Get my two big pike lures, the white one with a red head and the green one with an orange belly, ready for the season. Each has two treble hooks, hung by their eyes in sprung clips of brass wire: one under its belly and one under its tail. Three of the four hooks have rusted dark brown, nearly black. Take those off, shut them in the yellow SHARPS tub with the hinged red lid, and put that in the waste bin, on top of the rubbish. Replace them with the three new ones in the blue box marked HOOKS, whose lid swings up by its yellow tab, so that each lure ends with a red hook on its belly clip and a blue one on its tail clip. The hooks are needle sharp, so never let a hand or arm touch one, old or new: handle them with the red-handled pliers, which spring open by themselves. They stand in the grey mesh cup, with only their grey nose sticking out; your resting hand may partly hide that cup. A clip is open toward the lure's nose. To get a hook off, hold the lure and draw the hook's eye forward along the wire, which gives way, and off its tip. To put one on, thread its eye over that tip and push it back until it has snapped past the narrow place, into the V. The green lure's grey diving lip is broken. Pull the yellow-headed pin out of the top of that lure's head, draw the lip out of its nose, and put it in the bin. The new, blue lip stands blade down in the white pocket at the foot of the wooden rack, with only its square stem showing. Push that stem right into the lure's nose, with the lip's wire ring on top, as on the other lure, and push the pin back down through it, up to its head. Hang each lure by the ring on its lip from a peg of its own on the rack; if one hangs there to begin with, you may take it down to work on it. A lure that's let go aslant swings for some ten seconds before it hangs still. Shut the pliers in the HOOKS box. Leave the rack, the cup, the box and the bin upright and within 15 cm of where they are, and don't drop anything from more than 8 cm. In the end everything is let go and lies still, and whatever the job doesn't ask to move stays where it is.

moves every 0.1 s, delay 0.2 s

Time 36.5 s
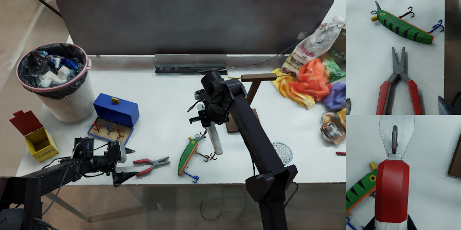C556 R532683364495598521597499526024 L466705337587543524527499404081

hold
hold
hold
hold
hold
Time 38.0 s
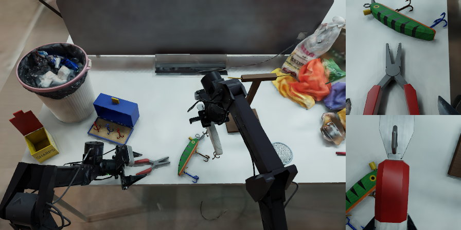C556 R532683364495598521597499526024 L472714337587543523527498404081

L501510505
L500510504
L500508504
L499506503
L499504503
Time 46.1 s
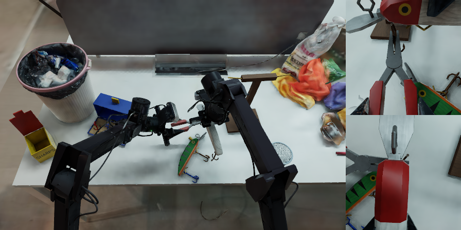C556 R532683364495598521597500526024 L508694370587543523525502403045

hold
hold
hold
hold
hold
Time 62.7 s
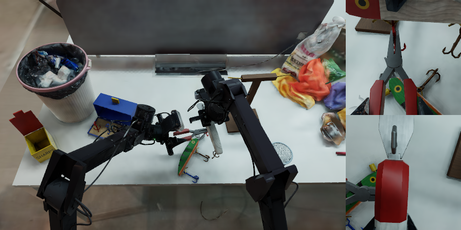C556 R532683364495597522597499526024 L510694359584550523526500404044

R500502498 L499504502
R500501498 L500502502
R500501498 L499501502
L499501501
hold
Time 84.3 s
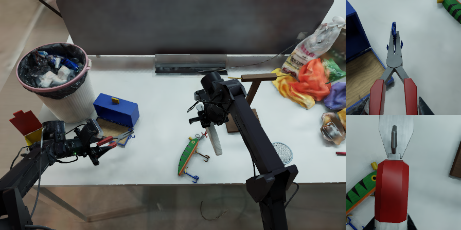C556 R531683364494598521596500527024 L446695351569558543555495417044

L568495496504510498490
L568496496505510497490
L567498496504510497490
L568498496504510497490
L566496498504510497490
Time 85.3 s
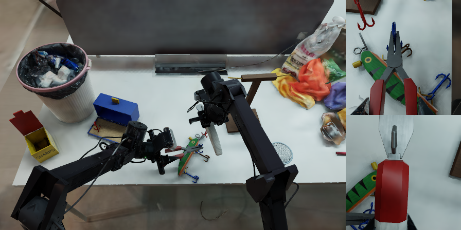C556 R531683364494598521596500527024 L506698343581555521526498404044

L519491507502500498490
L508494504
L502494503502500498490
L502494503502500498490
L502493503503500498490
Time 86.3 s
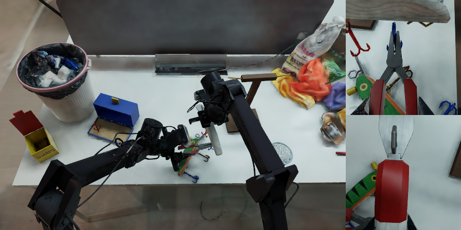C556 R531683364494598521596500527024 L514696346582554522527499404044

L501498500
hold
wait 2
L500497496502499499490
L500497492503497498490
L500497491504495498490
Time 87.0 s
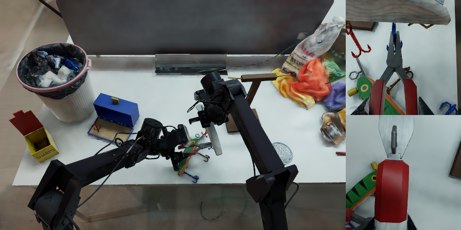C556 R531683364494598521596500527024 L515696345582553523527500404044

L499499492504494498490
L499499493503494499490
L500499493503495499490
L501500493502497499490
L501501492
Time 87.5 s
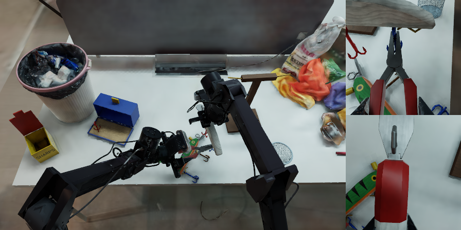C556 R531683364494598521596500527024 L515694340582549530533503406044

L502501492
L503501491
L503502490
L504502488
L504502490
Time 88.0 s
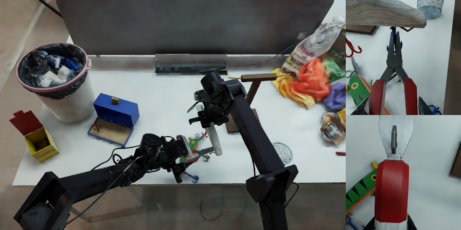C556 R531684363494598520596500527024 L515695337581548533535504407044

R500499502 L504503489
R500499502 L504504488
R500499502 L505504487
R501499503 L505505490499503500490
L501506497
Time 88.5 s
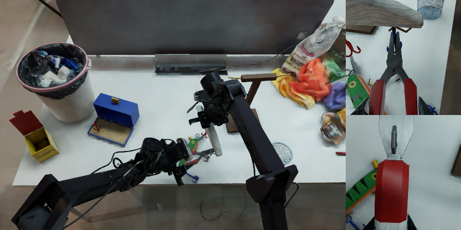C556 R531684364494598521596500527024 L516695334582547533535505407044

R500500497 L498506502
R500501496 L498507503
R500501497 L498507502
R500501498 L499507501
L499505500
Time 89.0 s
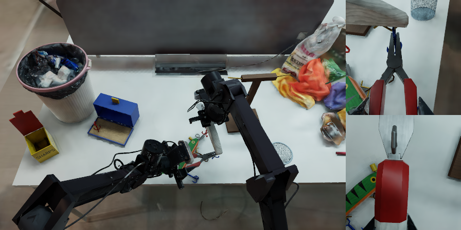C556 R531683364494597522596500526024 L516696334582547532534504406044

L499505500
L499505500
L499505500
L499504500
L499503500
L499502500
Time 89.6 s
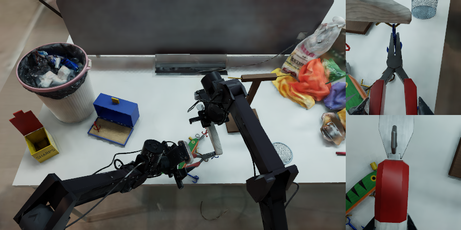C556 R531683364494598521596500527024 L516696334582547532534504406044

L500502500
L500502500
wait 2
L499501500499499501514
L499500500499500501506
hold
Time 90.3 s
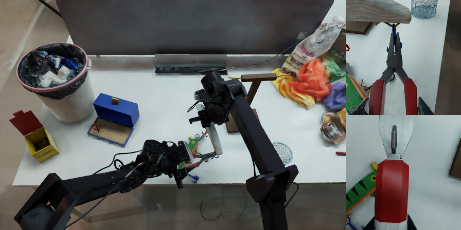C556 R531683364494598521596500527024 L516697334582547532534504406045

L501496501
L491495497
L480497492
L474497490501500499507
L473497492
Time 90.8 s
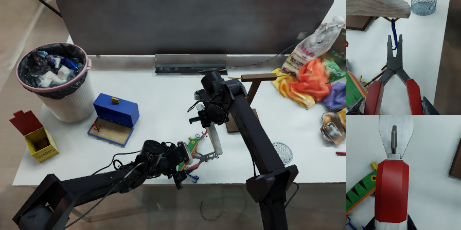C556 R531683364494598521596500527024 L513697332581549532534504406053

R520489497502504500490 L469502508501499498500
R541478495504508501490 L465507523500498498500
R556467496508511501490 L460513538499496497500
R557462499510510502490 L460518542499496497500
R553466498510509502490 L462520544499493496500
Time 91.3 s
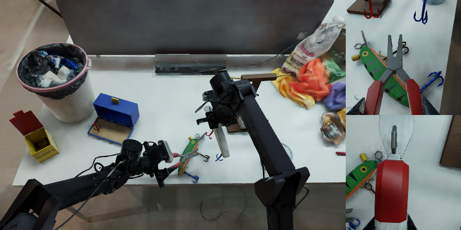C556 R544678361496597523598500518024 L496701339580549536540502408053

R552470497509507502490 L464521542498491495500
R552470499511505504490 L479520526499494496500
R553471503512502505490 L494516509500499497500
R554472507515499507490 L504514500501502497500
R552474510518495508490 L503515499
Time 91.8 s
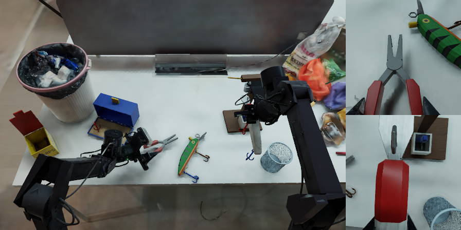C556 R571664358496593537600502506024 L482713356576547544551498414053

R552474513521491509490 L502509498
R551474517523489510490 L502501498
R547478522525489509490 L502499498500501499526
R542482525526490508490 L502499498500501499526
R533492533528493506490 L501499498500501499516
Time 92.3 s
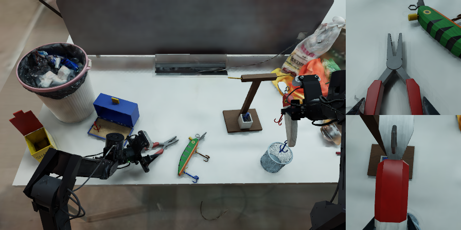C556 R598655362481577560598513514024 L482717356577546544550498414062

R526498539530496505490 L501500498
R519504547533502502490 L501500498
R514504553537505501490
R512506557539508500490
R510505559540510499490
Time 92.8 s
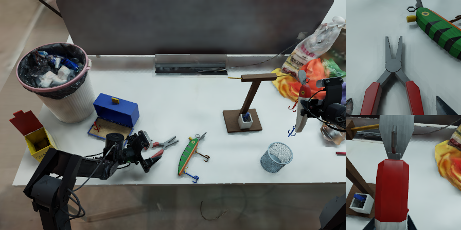C556 R612663378478547586598511519024 L483716356578545543550498413078

R505506550535510499490
R501501540530509499490
R490491522521506499490
R482487508514503499490
R487484501509501499490
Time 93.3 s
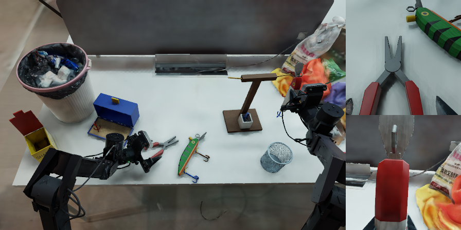C556 R613674398491509599600504509024 L483716356578545543550497413078

R496485500506501499490
R503485499505502499490
R503486499505501499490
R501486499505501499490
R501485499505501499490
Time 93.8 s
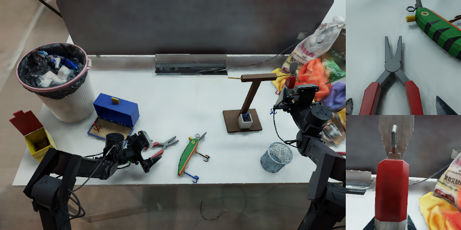C556 R609674399491506599600503509024 L483716356578545543550497413078

R500488500504500499490
R500493500
R500497500
R500498500
hold
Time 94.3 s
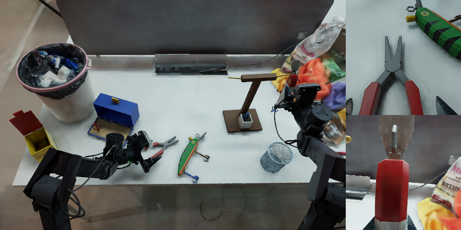C556 R609671399492502600600501508024 L483716356578545543550497413078

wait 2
R495499498 L499484498498499501500
R491500495 L497469495497498502500
R487500493 L512468492488491512478
R486501493 L527479489479484522478
R491502496 L541493482469477531487
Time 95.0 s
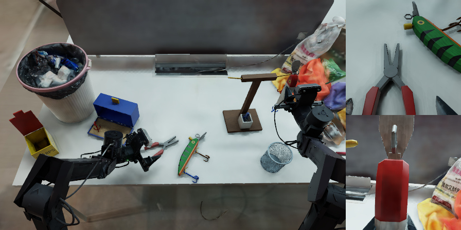C556 R608670397491501600600501509024 L484707355575550544553496415070

R497502499 L541501479464472536500
R501503500 L539504477462469539500
R501503499 L535506474460469540500
R501503499 L511507479474479528500
R501503500 L488507484487489516500
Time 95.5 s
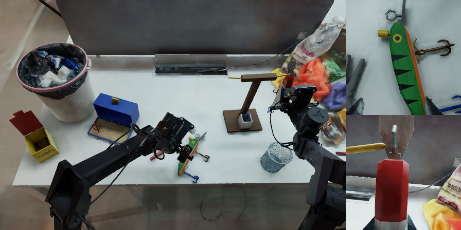C556 R604669396490501600600501510024 L512701348524594524581494442057

L483501495497495507500
L490497505502497503500
L494498503501498502500
L497496501
L497497501
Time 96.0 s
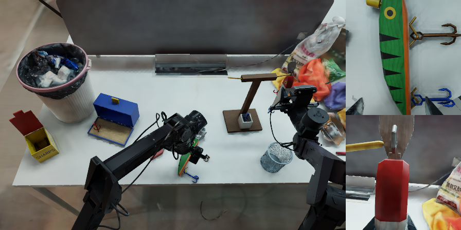C556 R605670396491501600600501509024 L510704344510598515587499450057

L497499500
hold
hold
hold
R496503499 L501510500501501500500
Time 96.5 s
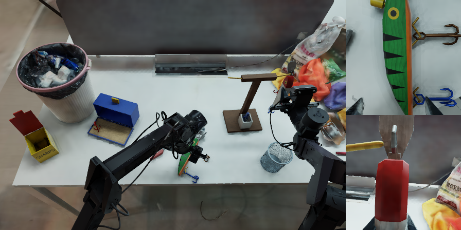C556 R605670396491501600600501509024 L509703344509598515587500450057

R492504499 L503521499502501499500
R488503499 L505525501503502498500
R486500499 L507521503504502498500
R489497498 L506511505503501498500
R486497498 L505509505502501498500
R482497499501497500490 L504510504
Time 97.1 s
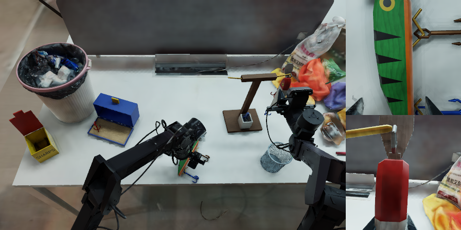C556 R603673396495503600600502505024 L509713343510598517586501449057

R480498499501496500490 L503512503
R481498499501495499490 L502509503
R482500499501494499490 L501511502
R483501499500494499490 L502512502
R486498499501495499490 L502513502
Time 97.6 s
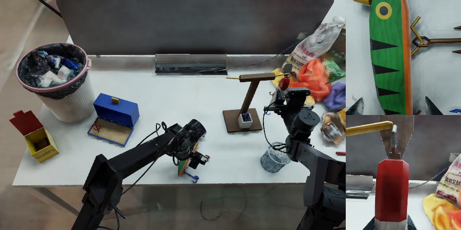C556 R600673395497503600600503503024 L510715344511598519586500449057

R489496500503497499490 L502513502
R492495500503498499490 L502510502
R495494500503498499490 L502508502
R498494500503499499490 L501506501
R498494500503499499490 L501505501
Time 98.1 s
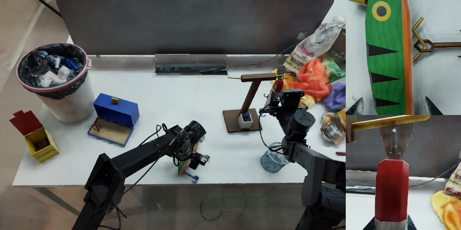C556 R597675395494504600600503506024 L511718345511598519586500449057

R498493500503499499490 L501504501
R498493500503499499490 L501504501500500500460
R498494500502499499490 L501504500500500500460
R498494500 L501503500500500500460
R498494500 L501501500500500500466
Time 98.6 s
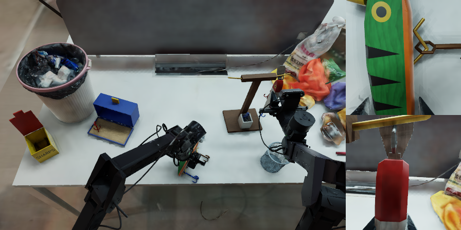C556 R597675395494504600600503506024 L511718345511598519586500449035

R498495500 L501501500500500500466
R498495500 L501501500500500500466
R499496500
R500497500
R500497500
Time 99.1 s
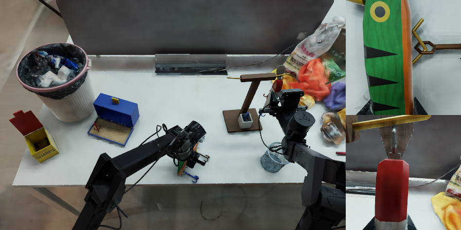C556 R596674395493503600600502507024 L511718345511598519586500449035

R501497500
R500498500
R500498500
R501498500
R500498500
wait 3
R503501501 L500488499
R505504502 L500474500
R508504502 L498464499500501500490
R512506503 L497460500501502500490
R518504503 L493462501504506501490
R521501503 L491462504508510501490
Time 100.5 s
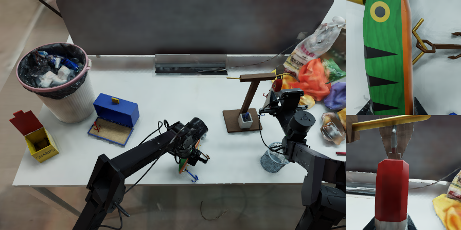C556 R597674396491502600600502509024 L512711345510598518585501448035

R521501503 L487467509513517501490
R520504502 L485471512516522502490
R517513501494500502490 L484475515519527502490
R514516502492500503490 L484476518521529502490
R509515502492501503490 L482474521523530502490
